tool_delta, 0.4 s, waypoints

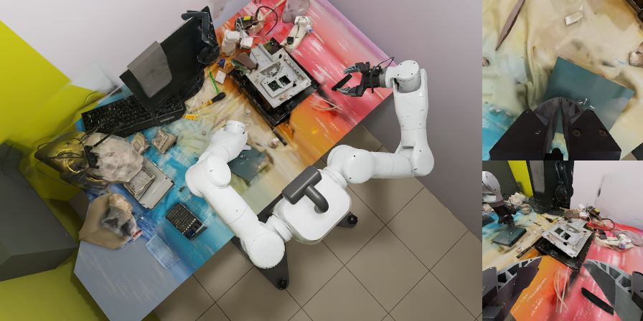R 421 1238 591, -76 60 23, 31 3 95, 79. L -39 1440 342, -1 100 0, 98 1 -19, 1. Camera 1494, -1 98 20, 100 1 0

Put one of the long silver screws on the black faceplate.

L490500487500500500499
